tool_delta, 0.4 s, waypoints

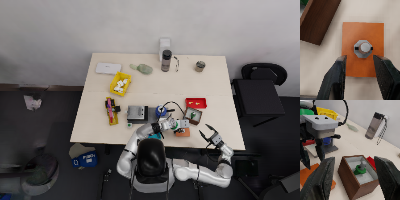R 304 882 216, -63 7 78, 73 -30 62, 49. L 194 992 242, 57 82 1, 1 1 -100, 33. Camera 1058, -1 91 41, 100 2 0

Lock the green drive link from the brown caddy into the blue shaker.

R453515534501478519486 L505506494500501501501
